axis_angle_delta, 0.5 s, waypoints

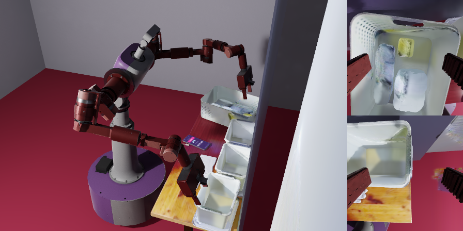R 663 -631 216, 38 6 -92, -7 -99 -9, 92. L 757 267 216, 25 -5 -97, -18 -98 1, 92. Base. Head 0 36. Camera 838 -1634 1311, -24 79 -56, 96 28 0

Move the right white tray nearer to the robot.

right rotation: -0.72 -0.68 -0.13 0.1
left position: 0.0 0.0 0.0; rotation: -0.93 -0.23 0.27 0.1
base: 0.8 0.3 0.1
